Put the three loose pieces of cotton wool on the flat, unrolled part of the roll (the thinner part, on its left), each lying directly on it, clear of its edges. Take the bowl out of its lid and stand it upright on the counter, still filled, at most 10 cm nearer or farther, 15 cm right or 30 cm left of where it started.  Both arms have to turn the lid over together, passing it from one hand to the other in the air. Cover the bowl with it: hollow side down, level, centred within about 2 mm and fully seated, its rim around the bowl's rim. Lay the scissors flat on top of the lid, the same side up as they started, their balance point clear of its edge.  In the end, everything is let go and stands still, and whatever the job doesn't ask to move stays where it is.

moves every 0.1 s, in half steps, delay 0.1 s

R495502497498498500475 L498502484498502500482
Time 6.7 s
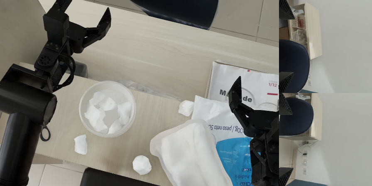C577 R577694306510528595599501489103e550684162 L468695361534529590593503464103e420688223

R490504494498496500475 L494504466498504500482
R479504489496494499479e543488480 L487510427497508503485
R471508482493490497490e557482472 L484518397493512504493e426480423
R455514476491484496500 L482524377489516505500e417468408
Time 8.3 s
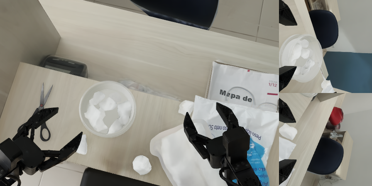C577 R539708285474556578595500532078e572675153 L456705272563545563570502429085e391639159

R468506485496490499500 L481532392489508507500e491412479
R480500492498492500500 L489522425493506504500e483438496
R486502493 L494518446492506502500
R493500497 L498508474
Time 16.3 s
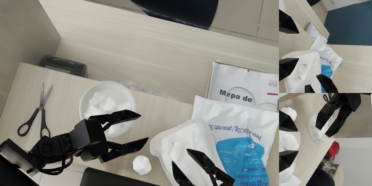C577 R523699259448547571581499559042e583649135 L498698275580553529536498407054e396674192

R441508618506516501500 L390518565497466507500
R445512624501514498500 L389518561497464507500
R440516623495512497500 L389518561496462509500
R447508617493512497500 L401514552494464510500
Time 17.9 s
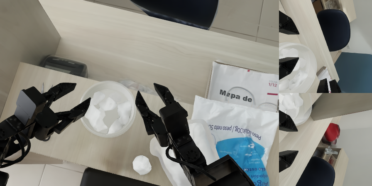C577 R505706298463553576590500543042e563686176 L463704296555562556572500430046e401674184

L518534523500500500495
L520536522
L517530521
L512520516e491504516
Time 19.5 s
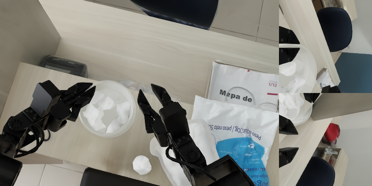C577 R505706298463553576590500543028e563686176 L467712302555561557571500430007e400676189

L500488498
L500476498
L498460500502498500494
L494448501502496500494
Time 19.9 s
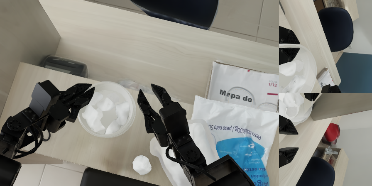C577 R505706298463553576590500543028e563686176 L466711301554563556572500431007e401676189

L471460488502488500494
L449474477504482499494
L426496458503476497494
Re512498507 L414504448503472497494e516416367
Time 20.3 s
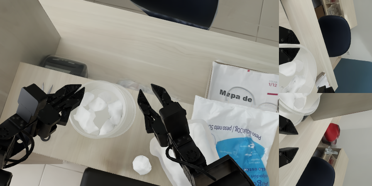C577 R505706298463553576590500543028e563686176 L459704298549561562578501437007e403673181

Re514498507 L406512442500468500494e516402375
L406510440498470500494
R491508496495500497500 L407506444496470499494
R481516490491500496500 L406502448494468501494e533412429
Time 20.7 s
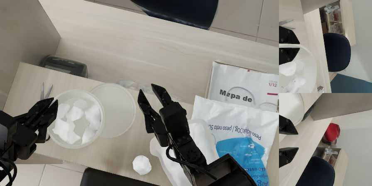C577 R505707297464554576590500543028e564686177 L442704288536559572589501455007e408657159

R462526486484500493500 L419492459496472501494e513422450
R452536480479500490500 L428492465495478503494
R456524486484498493500 L450492479497484503494
R470514493491498496500 L469490489500490500494e483462490
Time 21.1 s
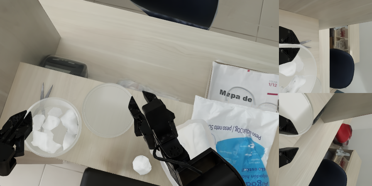C577 R499713294467565569590500543028e557688183 L426703281522562576596500472007e412644149

R487506497e500500518 L487490497e479472497
R496500499e511498510 L495500495
R504500501 L500498500
L500496502
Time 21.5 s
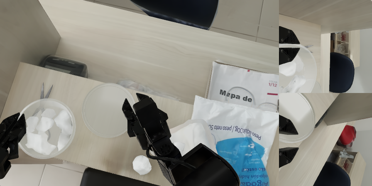C577 R496714293467567566590500544028e555688186 L423703279520562576597500475007e411640148

L501496504
L501496504
L501496504
L500496502
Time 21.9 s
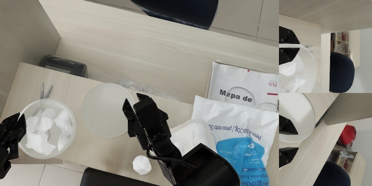C577 R496715293467567567590500544028e556688186 L423703279520562576597500475007e411640148

hold
hold
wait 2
R499504504
R497508507
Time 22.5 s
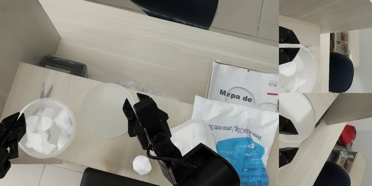C577 R496715293468567567590500544028e556688186 L423702280520561576597500475008e411640148

R496508507
R493508506
R493508506
R491508506e516498515
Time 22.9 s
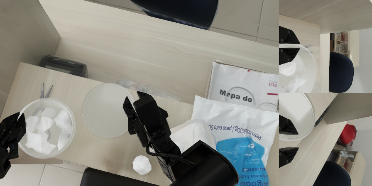C577 R496716295468567567590500543028e556688187 L423702280520561576597500475008e411640148

R492508508e520496516
R500510510
R496510507
R493510504
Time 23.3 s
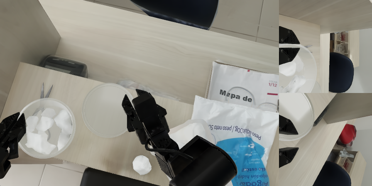C577 R495718297468567567590500543028e559687189 L423702280520561576597500475008e411640148

R494510501
R496512499e518496506
R498514499e522496507
R502514500
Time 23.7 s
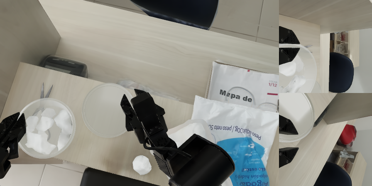C577 R494720297468567567590500543028e560687190 L423702280520561576597500475008e411640148

R498508499
R495504497
R495502497
R497502497
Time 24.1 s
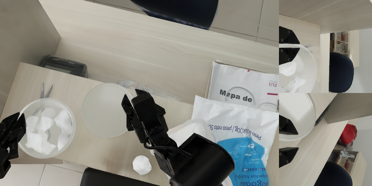C577 R494721297468567567590500544028e561687190 L423702280520561576597500475008e411640148

R497502497
R497502497
hold
hold
R500500500
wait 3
R500500500500500500472
R500500500500500500472
R502500501500502500481
hold
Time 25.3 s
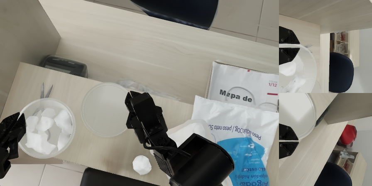C577 R494721297467567567590500544002e561687190 L423702280520561576597500475007e411640148

hold
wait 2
R502486500
R502472500
R501454506505510513499 Le464480506
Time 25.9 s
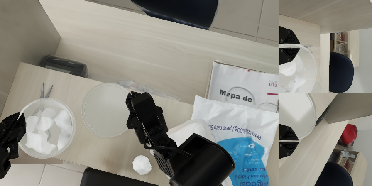C577 R495720296468568566590500543002e560687189 L423702280520561576597500475007e410639148

R503442512508518527499 Le453472509
R510450508509526539499e493500436 L499506496
R517452510510532545499e493496426
R527464508508534543499 L512500506500502500494e447478519
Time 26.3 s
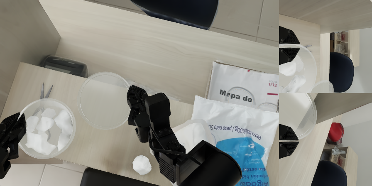C577 R496710299465556575594517530002e557687182 L424702279520562576597500475007e405636149

R522466507507534546499 L523502511500504500494e429476529
R518466508507534548499 L557510513498520500494
R523470509507534546499e478490450 L577510521500532498494
R523472511507534546499e485490462 L589506530501538498494e414532582
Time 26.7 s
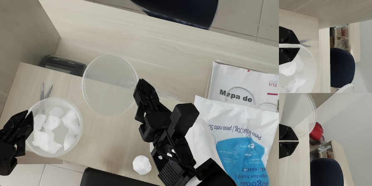C577 R501702302470540586588547509002e550686168 L431703282526562574594500467007e395637156

R524474513508532543499 L592506532502538500494e412538599
R520472516510532545499 L596508531500534500494
R523472517510534545499e453494484 L594510533500528500494
R528478522509536545499e461498499 L581512532502520500494
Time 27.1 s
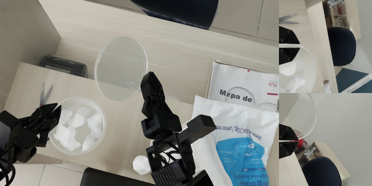C577 R507696306482526595569572494002e542684162 L448706287543563565584499445007e382646172

R524478525510534543499 L568516527504514499494
R525480527511530538499 L540524513502508500494
R525484527508526535499e500512537 L515528505
R516486523507516523499e517514537 L502524500
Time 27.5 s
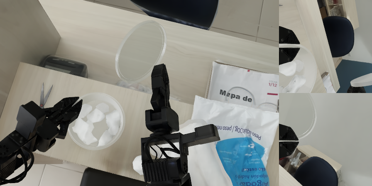C577 R514693311500517599542590485002e535684163 L459710291549562562578500438007e379654184

R505484519507508511499 L500520498
R502490510503504505499 L500510498e486490511
R499490504e508502508 L500504498e486488511
R499492502e512502506 L500504498
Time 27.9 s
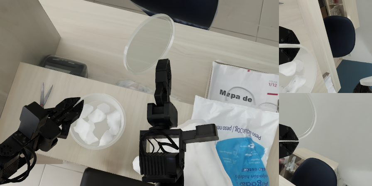C577 R516692313505515599533593484002e536686168 L460712292549561562578500438007e378654185

R497492503 L497504497
R499494502 L499502496
R500494500
R500494500
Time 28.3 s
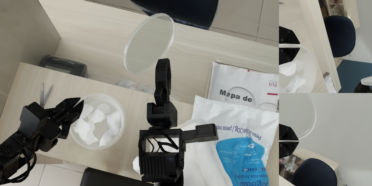C577 R516692314505515599533593485002e537686168 L459713291549562562578500438007e378654186

R500496500
R500496502
hold
hold
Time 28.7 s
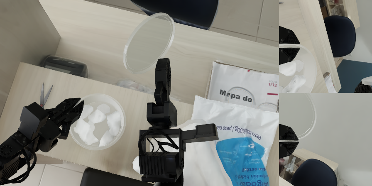C577 R516691314504514599533593485002e537686169 L459713291549562562578500438007e377653186

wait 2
L500502500500500500530
L500502500500500500530
L500500500500500500524
L500500500500500500509
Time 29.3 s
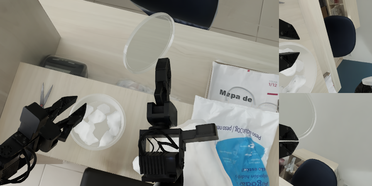C577 R516691314504514599533593485002e537686169 L459713291549562562578500438031e377653186

hold
hold
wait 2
L497482497
L494464493
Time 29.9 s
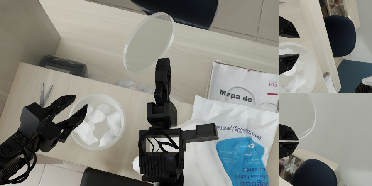C577 R516691314504514599533593485002e537686169 L459713291549562562578500438036e377653186

L498444492504500493500
L502434491507498484500
L531426499511498467500
L558418509518498453500e528504461
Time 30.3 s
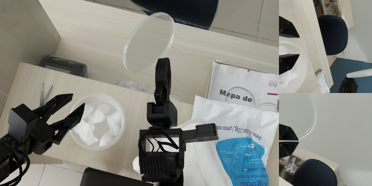C577 R516691314504514599533593485002e537686169 L462698290557551565578493438036e379651180

L576418517521498448500
L588422518520498446500
L589426522519498448500
L584434524517498451500
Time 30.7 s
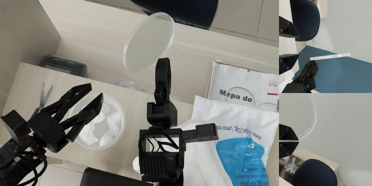C577 R516691314504514599533593485002e537686169 L477683293568521570573476436036e386656176

L560452519513500466500
L538468514508500480500
L516482509504500491500
L505494503
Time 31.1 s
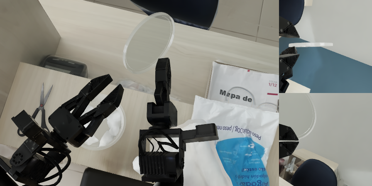C577 R516691314504514599533593485002e537686169 L488674296570501571567466434036e395666178

hold
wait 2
L504498507
L505498513499500496500
L512496526499500494500
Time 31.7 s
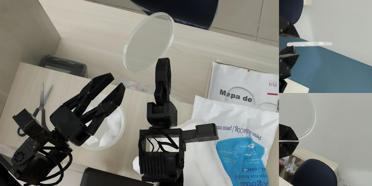C577 R516691314504514599533593485002e537686169 L488674297570500571567466434036e396668179

L518498535497502495500
L522494534
L521492530
L519494520
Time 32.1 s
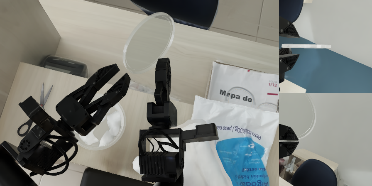C577 R516691314504514599533593485001e537686169 L492674303571500571566463434036e398673185

L511496514
L506498507
hold
hold
